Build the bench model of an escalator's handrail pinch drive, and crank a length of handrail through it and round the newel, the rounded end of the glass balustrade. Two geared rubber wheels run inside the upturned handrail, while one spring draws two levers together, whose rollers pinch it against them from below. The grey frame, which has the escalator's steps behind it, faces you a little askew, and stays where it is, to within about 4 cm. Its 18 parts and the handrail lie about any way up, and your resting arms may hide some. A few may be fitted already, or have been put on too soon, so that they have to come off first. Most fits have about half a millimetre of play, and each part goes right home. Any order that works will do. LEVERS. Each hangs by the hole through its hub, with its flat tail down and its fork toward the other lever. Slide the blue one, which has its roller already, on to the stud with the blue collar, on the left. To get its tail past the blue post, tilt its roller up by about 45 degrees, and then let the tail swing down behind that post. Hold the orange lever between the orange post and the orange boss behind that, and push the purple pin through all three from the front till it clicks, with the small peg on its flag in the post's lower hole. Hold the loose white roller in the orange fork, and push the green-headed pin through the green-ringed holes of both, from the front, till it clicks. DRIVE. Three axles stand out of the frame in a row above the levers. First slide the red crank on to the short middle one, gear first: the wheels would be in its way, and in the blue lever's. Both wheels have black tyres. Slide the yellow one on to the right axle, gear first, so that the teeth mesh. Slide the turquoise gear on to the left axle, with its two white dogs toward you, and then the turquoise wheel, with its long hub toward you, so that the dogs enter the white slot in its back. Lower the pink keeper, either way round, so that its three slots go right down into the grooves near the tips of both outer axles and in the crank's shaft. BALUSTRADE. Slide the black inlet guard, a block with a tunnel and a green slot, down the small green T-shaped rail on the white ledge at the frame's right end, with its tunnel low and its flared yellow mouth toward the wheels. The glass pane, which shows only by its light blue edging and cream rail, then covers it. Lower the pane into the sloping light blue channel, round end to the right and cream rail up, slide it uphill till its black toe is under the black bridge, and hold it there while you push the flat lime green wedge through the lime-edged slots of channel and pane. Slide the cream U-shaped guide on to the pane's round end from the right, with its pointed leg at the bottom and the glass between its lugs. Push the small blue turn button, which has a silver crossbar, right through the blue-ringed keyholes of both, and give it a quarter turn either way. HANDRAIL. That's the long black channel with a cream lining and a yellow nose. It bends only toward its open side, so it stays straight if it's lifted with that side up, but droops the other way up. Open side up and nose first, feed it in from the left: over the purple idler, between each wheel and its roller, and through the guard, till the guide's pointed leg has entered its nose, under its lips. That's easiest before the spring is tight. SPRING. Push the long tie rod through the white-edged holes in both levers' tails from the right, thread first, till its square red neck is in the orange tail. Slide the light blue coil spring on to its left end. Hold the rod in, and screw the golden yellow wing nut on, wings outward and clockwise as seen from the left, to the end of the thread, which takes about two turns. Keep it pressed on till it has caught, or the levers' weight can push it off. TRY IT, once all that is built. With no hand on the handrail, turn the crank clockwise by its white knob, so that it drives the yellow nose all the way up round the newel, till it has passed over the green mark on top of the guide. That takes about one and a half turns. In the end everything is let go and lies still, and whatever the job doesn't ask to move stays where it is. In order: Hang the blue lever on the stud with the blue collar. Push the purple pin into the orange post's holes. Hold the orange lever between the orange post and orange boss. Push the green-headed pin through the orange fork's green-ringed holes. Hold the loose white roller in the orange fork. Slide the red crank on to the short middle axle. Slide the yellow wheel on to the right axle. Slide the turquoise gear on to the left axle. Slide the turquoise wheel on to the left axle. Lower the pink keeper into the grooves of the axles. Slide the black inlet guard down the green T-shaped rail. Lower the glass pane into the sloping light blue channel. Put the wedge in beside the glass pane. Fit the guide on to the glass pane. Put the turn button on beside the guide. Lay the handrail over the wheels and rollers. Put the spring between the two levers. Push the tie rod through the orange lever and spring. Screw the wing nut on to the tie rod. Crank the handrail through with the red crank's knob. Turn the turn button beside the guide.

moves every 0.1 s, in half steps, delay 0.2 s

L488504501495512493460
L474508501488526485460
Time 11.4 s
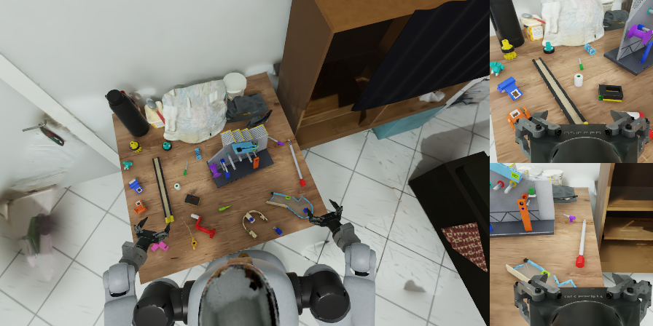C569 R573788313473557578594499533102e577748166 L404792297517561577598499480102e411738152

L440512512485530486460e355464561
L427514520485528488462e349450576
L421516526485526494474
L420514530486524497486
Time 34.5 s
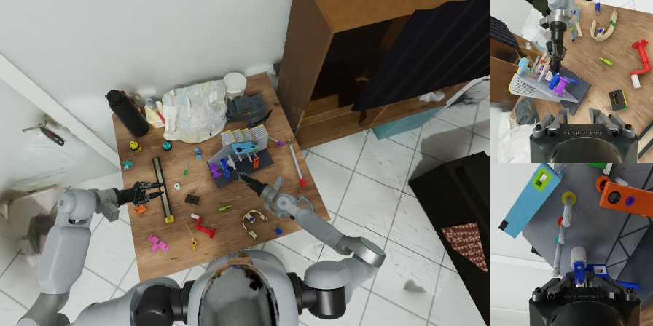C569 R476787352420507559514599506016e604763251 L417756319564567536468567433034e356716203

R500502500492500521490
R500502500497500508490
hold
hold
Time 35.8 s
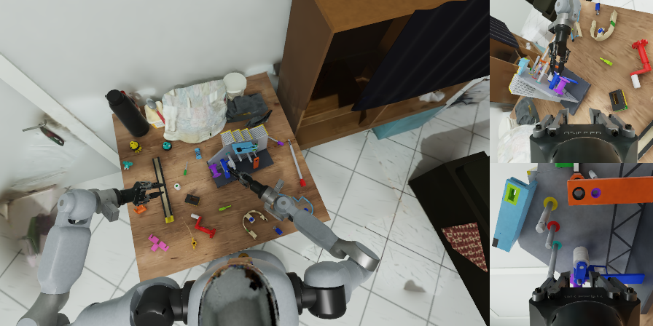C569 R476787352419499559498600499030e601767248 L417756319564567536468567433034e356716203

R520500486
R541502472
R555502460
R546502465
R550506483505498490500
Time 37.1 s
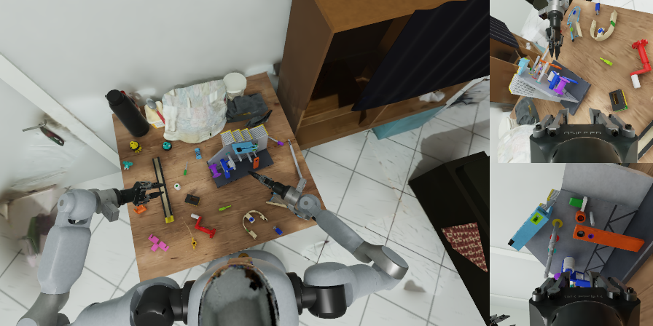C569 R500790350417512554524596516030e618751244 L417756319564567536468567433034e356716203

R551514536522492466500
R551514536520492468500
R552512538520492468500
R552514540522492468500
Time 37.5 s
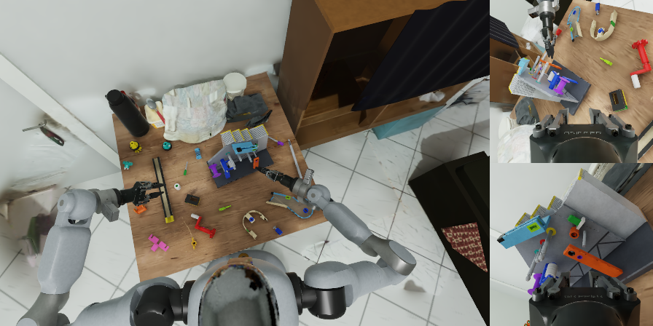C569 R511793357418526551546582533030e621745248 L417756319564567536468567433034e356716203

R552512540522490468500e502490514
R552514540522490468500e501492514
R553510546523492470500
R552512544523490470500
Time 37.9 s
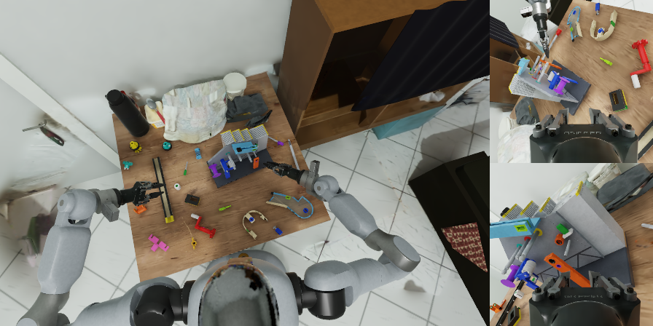C569 R520796363421535550559565547030e622742251 L417756319564567536468567433034e356716203

R552516544521490470500
R551514546521490470500
R552514544523490470500
R550514544523490470500
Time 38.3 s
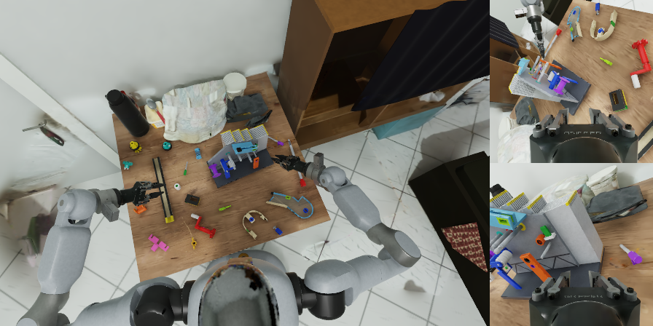C569 R531799373426545551567540563030e622740256 L417756319564567536468567433034e356716203

R546516541521490472500
R538510538520490478500
R527510529514492483500
R520512524509494489500
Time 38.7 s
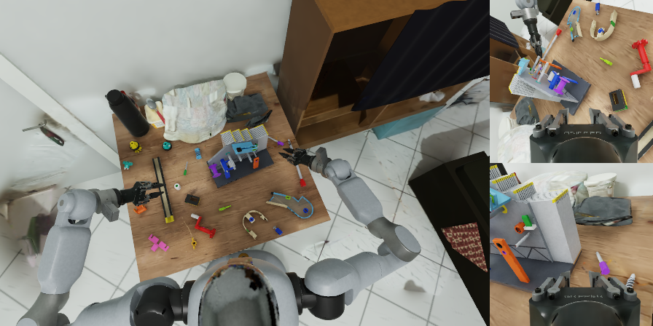C569 R540801380431550553568518571030e622738260 L417756319564567536468567433034e356716203

R512510523507496491500
R512512519505498492500
R508508517505498494500e489512507
R507508513504498496500e491512505
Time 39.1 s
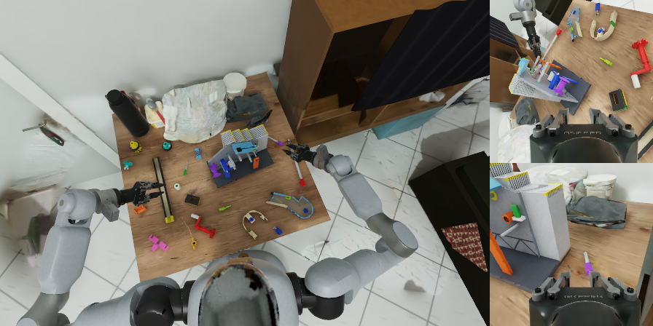C569 R543803386434552554566507575030e620738263 L417756319564567536468567433034e356716203

R505506511502498498500
R505508509502498496500
R505506511504498496500
R505506511502498496500
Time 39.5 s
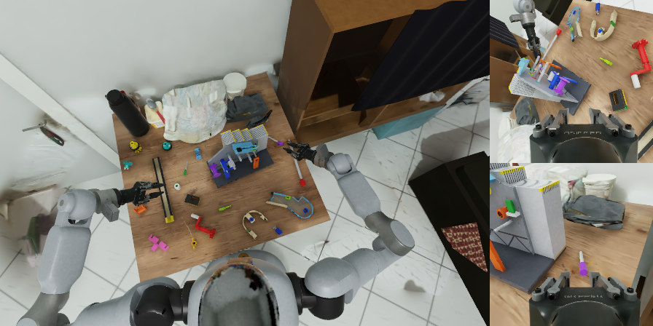C569 R545804388434552554565503576030e619740264 L417756319564567536468567433034e356716203

R503506506
hold
hold
hold
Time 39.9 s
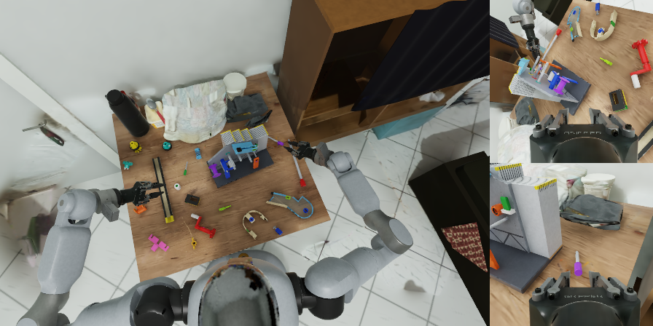C569 R545805390435553554564501576030e618740266 L417756319564567536468567433034e356716203

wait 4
R489510509
R480518518
R476518520498500504500
R489510513
R493508511
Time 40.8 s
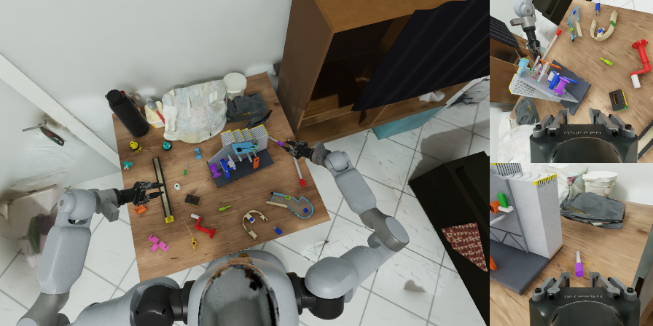C569 R543808392434553554564501577030e616742268 L417756319564567536468567433034e356716203

R491508511
R487508511
R491506509
R493506507
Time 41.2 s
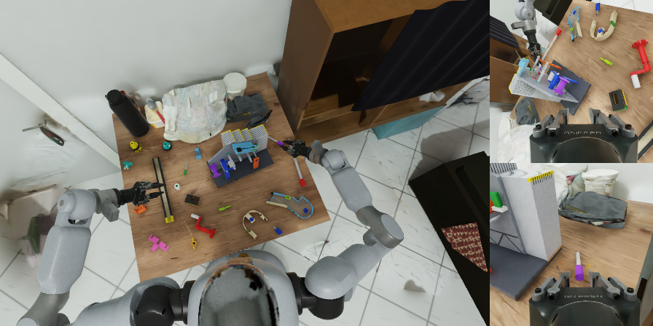C569 R540810394434553553564503577030e613744270 L417756319564567536468567433034e356716203

R495504506
R495504506
R495504508
R495504508
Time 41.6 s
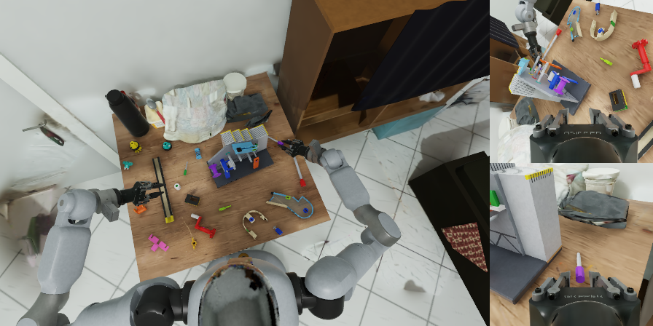C569 R539811395434553553564503577030e612745272 L417756319564567536468567433034e356716203

R497502506502500500469
R500500502502500500469
R502500500500500500480
R502500500500500498487
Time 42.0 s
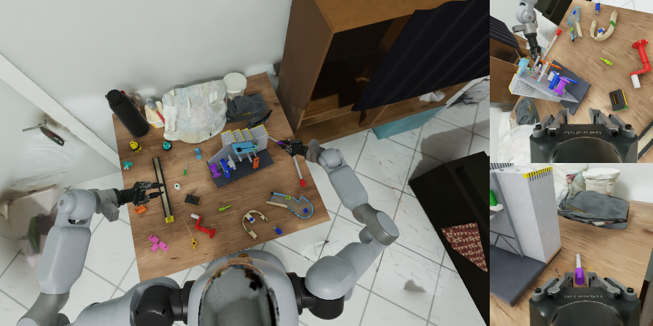C569 R538811396434552554564502577017e611745273 L417756319564567536468567433034e356716203

R502500500500500498487
R502500500500500500487
hold
hold
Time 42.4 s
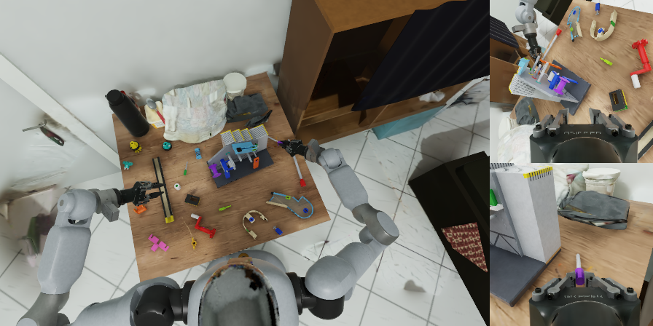C569 R538811396434552554564502577014e611745272 L417756319564567536468567433034e356716203

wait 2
R500486500 L488516495488488497500
R500470500 L479532492477478491500
R504450482506496501490 L469540489475476487500
R508438465512494499490 L463544486477478488500
R512452463510494499490 L467536488481484492500
R509462455516488500490 L461538488481482492500
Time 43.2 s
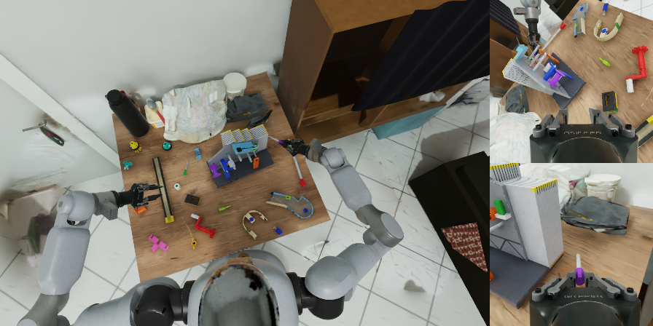C569 R539805394433552554563500578014e614742270 L412762318563569536481558421034e357716201

R514464447524482501490 L451544487477478489500
R515482457518486500490 L461538488481484492500e499488492
R517480458516488500490 L461534490485484492500e498484496
R516466447520486502490 L455536489483482490500
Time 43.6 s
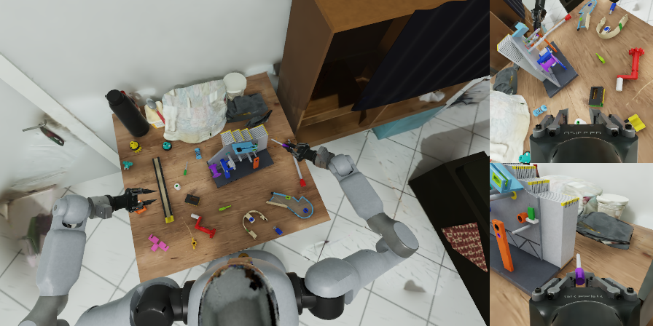C569 R543797384429545554555489583014e622737261 L404770315563570534497546411034e357715199

R521470450518486500490e523482456 L453536487483482492500
R519470450514488501490e521482458 L455536489483484492500
R520462446512490505490 L455536487481482490500
R526464442512490505490 L449542487479482492500
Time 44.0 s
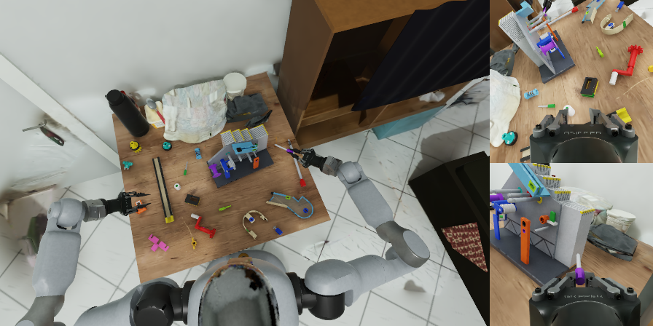C569 R546792375424538552548479585014e626733254 L396776313564570533508537407034e357713199

R524462442505492507490 L449540487481482492500
R524462442499494508490 L449538487481482492500
R522460444499494508490 L449540485481482492500e493478513
R522460444493498509490 L449540487481480492500e492474519
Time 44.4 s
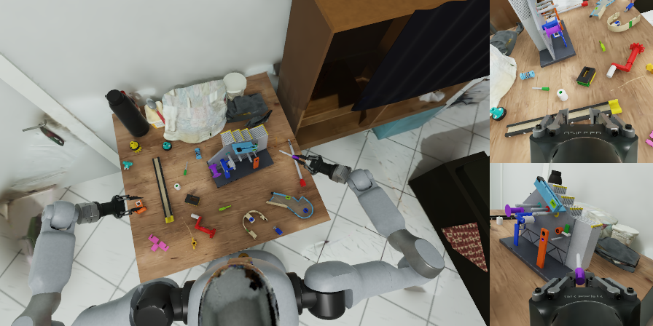C569 R551784364419531549544477587014e631725246 L387783311564570532521524405034e356711201

R522458444487502511490 L445540486479480492500
R520460448487502511490 L449536487481482492500
R509480469491500505490 L447538486481482492500
R499498488 L449538485481480492500
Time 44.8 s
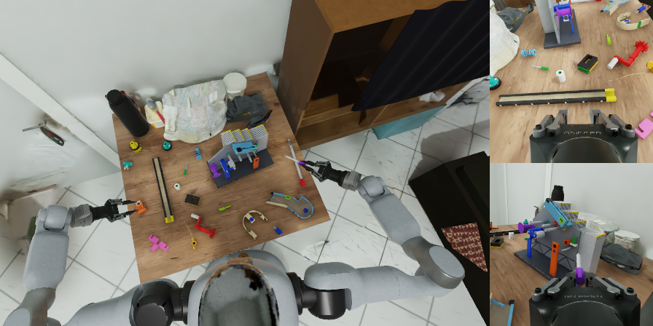C569 R556776354417528548546486588014e634713241 L378790309564570531534509407034e354707204

R496500498 L451536485483482492500
L471522489488490495500
L479522492492494497500
L484522496492494497500
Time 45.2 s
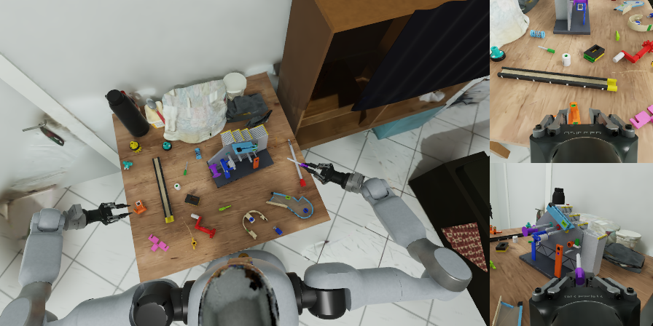C569 R557774351416528547546488588014e635708239 L369796307565570530545497411034e353705210

L483526492492494497500
L485520494494494497500
L487518495494494499500
L490514495496496500500
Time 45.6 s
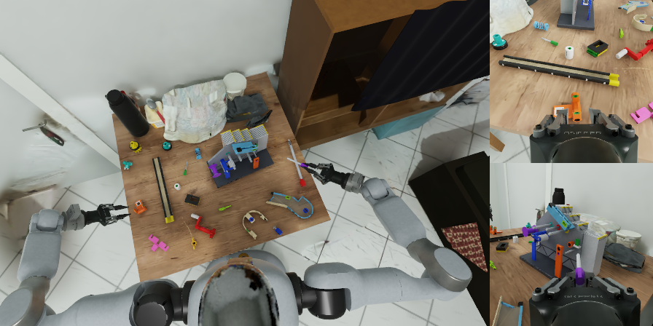C569 R557774351416528547546489588014e635708239 L366800306565570530548492413035e352702214

L494512497496496498500
L492512495
L490512495496498500500
L492510497
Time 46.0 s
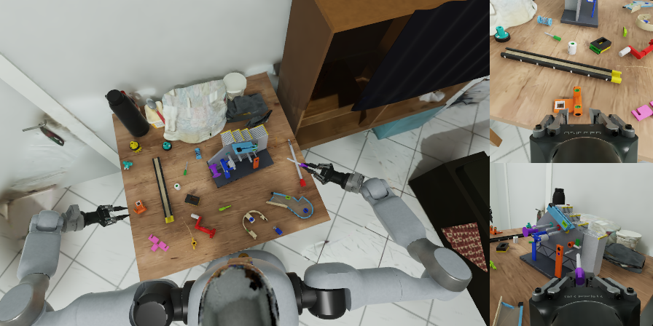C569 R557774351416528547546489588014e635708239 L364802306565570530551489415035e352701217

L496506498
L498504498
hold
hold
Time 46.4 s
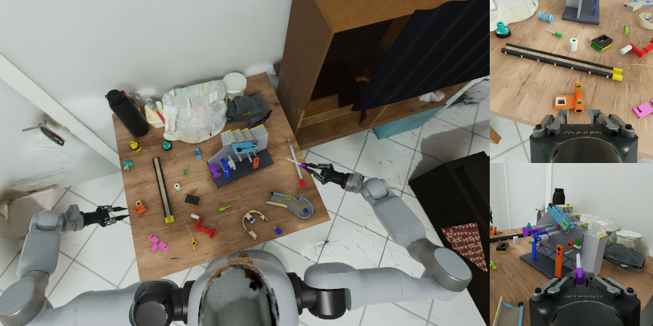C569 R557774351416528547546489588014e635708239 L363804306565570529551488415035e352700219

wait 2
L514512503498498498500
L523522509
L528526505
L518516502
L514512501
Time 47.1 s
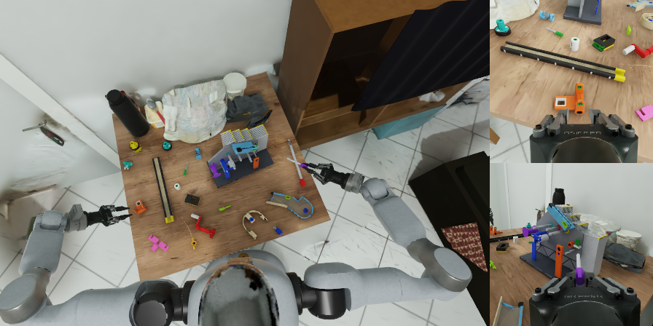C569 R557774351416528547546489588014e635708239 L366807307565570530552487416035e352699221

L514512503
L514512503
L512510501
L510510503
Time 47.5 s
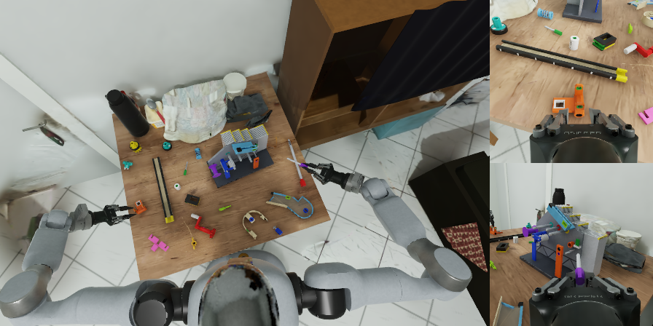C569 R557774351416528547546489588014e635708239 L368809308565570530552487416035e351698224

L508506501
L508506501
L508508501
L510506501
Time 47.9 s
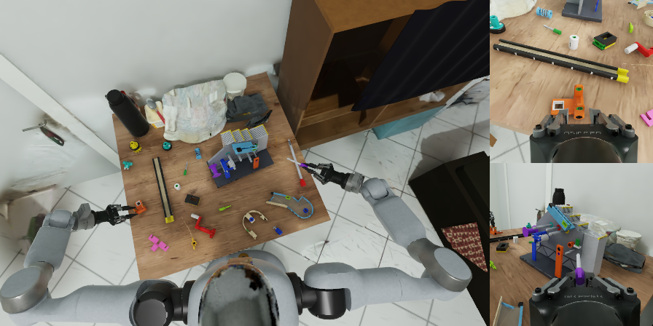C569 R557774351416528547546489588014e635708239 L370811308565570530552487416035e351698226

L506502501500500500465
L504502500500500500465
L502500498500500500476
L500500498500500500485
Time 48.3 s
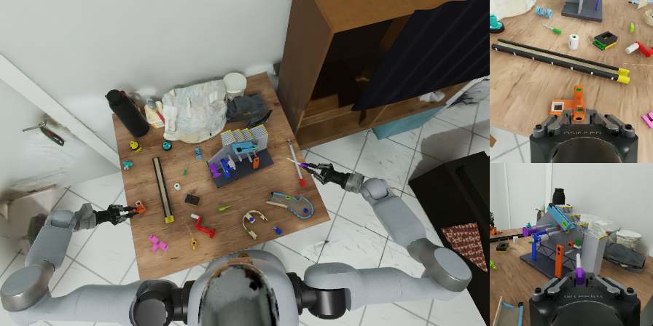C569 R557774351416528547546489588014e635708239 L371812309565570530552487416015e352698226

L500500498500500500485
L500500500500500500485
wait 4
L500486500
L500470500
L485450510499494492490
L472440521496490485490
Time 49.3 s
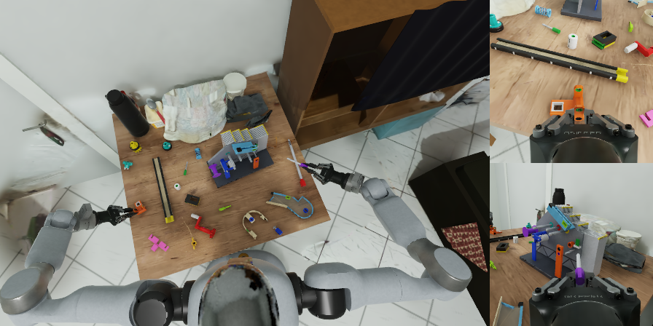C569 R557774351416528547546489588014e635708239 L371811308565570529552486416016e351698225

L482454518492484479490
L509468513489480475490
L534482498485480472490
L546482499487478470490
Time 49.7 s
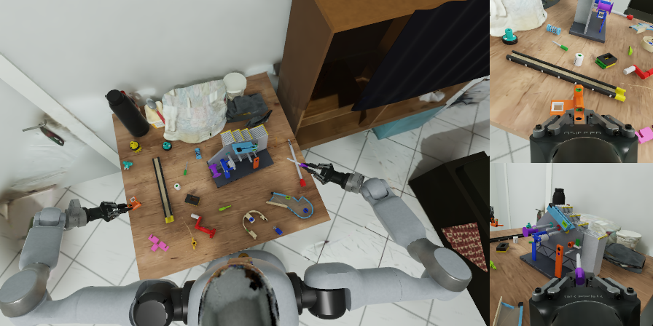C569 R557774351416528547546489588014e635708239 L370800311572561533558473423016e351698224

L561480498487478470490
L567480495487478470490
L576474504491480471490
L578474506491480473490
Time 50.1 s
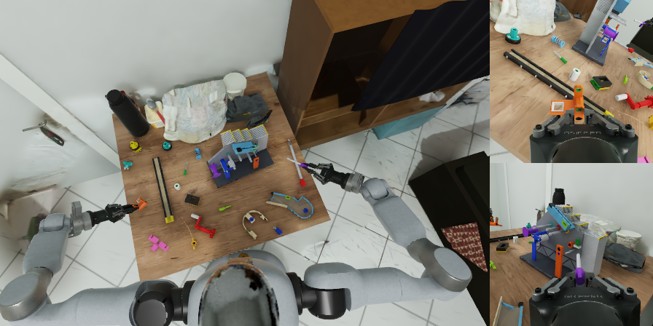C569 R557774351416528547546489588014e635708239 L378797311577551539562456435016e352699221

L556482504494488481490
L556482504496488481490
L566482507494482479490
L562484501494486481490
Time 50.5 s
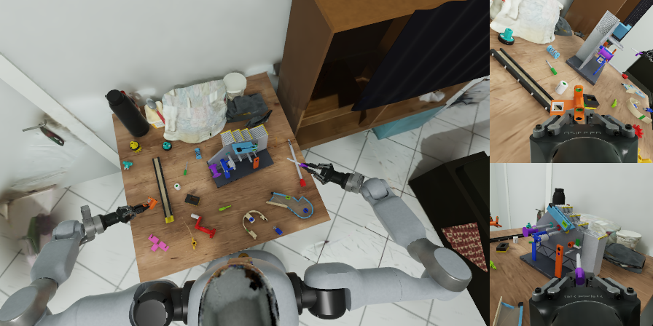C569 R557774351416528547546489588014e635708239 L390793312579541546561443446016e352702213

L566484501494486481490
L570484507494482479490
L570486499494486479490
L570486501494486481490
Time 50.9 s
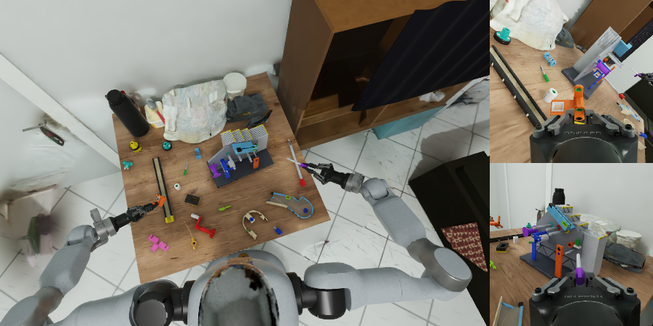C569 R557774351416528547546489588014e635708239 L402790313577533554560433456016e354704207

L574484508494484481490
L576484504494486481490
L576484506494484481490
L576486508494482481490e505516488
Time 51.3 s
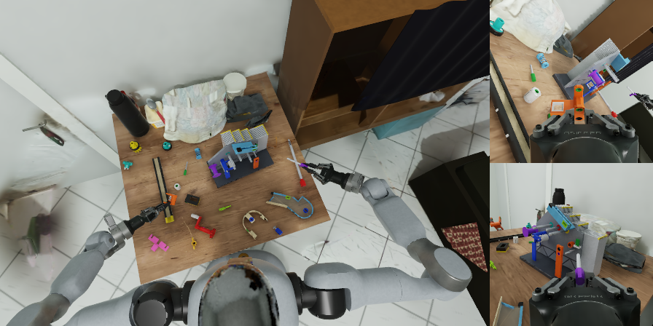C569 R557774351416528547546489588014e635708239 L415788314574526562555424466016e355706202

L580486507494484479490
L578484508494484479490
L577488510494484481490
L581488511494484481490
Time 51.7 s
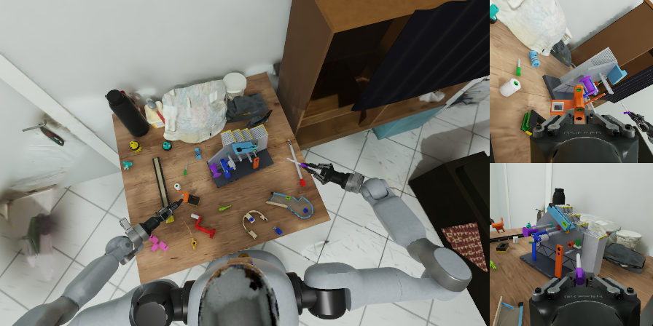C569 R557774351416528547546489588014e635708239 L429786316568520570548416477016e355708201

L554490504497492490490e504528496
L552490506497490490490e514548477
L559494516496484485490
L579488514494484481490
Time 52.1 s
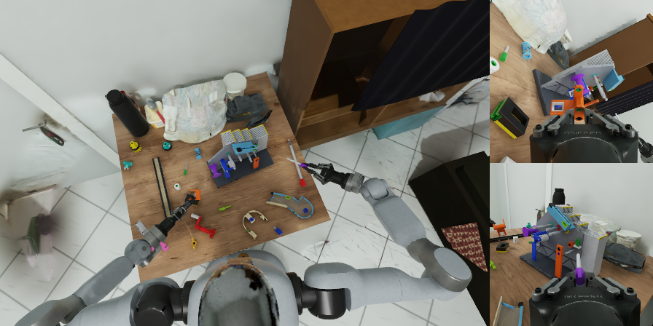C569 R557774351416528547546489588014e635708239 L441785318563516576542411484016e356714203

L551488510497490488490
L551488511499490488490
L558496518497486488490
L575492518496484483490
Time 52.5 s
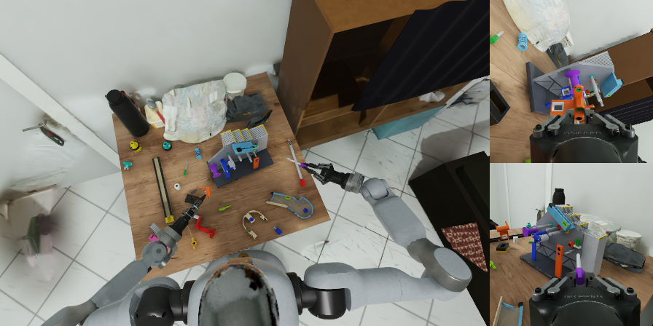C569 R557774351416528547546489588014e635708239 L453784321556513582535407491016e362728197

L549490513497490490490
L549494515497492490490e550564485
L556498524497488490490e568582485
L572498524496486485490
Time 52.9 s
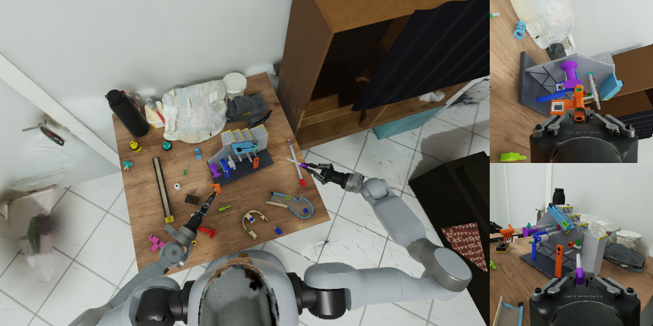C569 R557774351416528547546489588014e635708239 L465784325549511587528404497016e372745193

L545496515497490490490
L544498517497492492490
L553504528497490492490
L569502532497488490490
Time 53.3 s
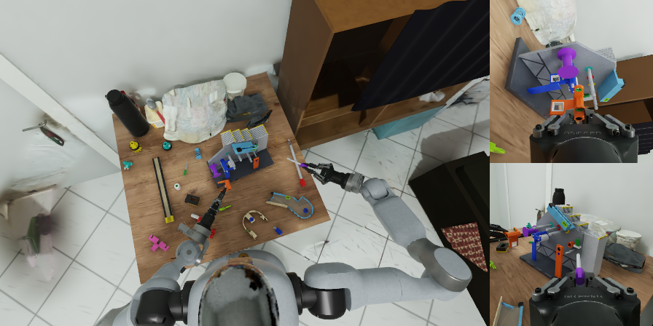C569 R557774351416528547546489588014e635708239 L475784328543510590521402501016e384757192

L542506519497492494490
L542506521498496496490e557538510
L549512533498494496490e571546518
L564512539497494494490
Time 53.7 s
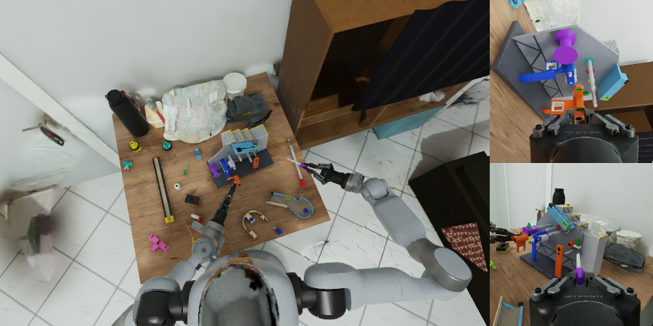C569 R557774351416528547546489588014e635708239 L485784333538510592516401504016e396768195

L540512524
L533512532
L537518546
L548516555
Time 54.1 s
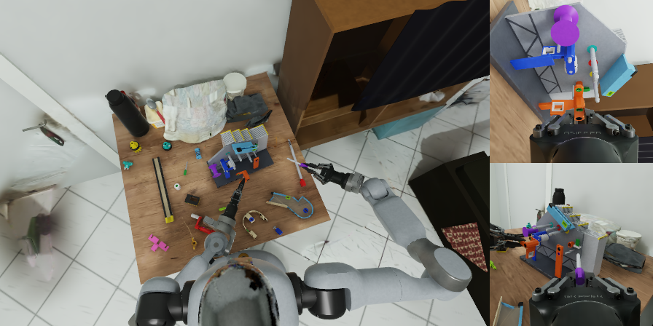C569 R557774351416528547546489588014e635708239 L495786340535510593513401506016e408776200

L531516533
L505510531
L490508539
L489502531
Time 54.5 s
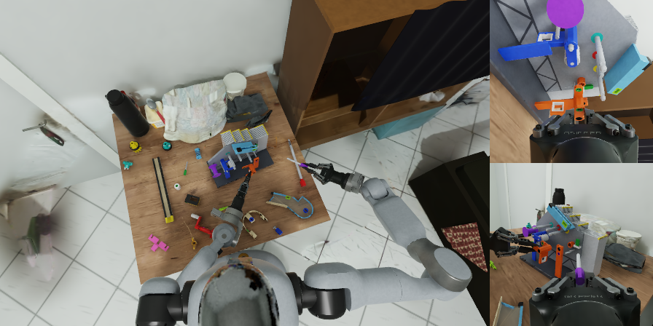C569 R557774351416528547546489588014e635708239 L501788348535510593513401506016e415780207

L489504527e487500529
L491506527e484500533
L488502533
L494504517
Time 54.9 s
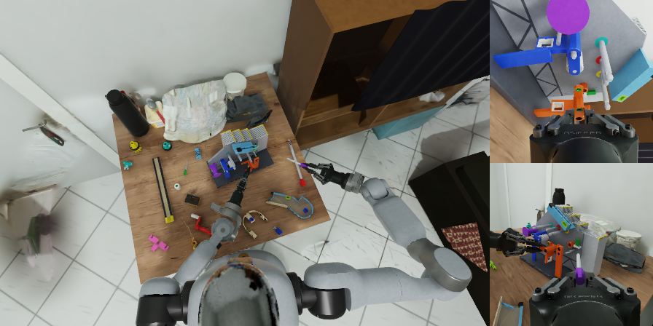C569 R557774351416528547546489588014e635708239 L499788354535510593513401506016e414781212

L492502515
L494502515
L494500517
L494502515e488498521
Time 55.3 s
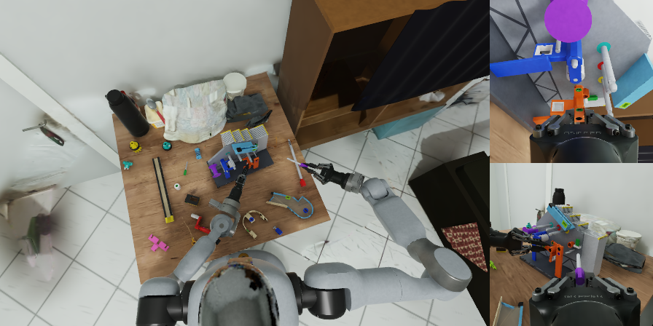C569 R557774351416528547546489588014e635708239 L498789358535510593514401506016e413781216

L495502513e486498521
L495502512
L499502510
L499502508
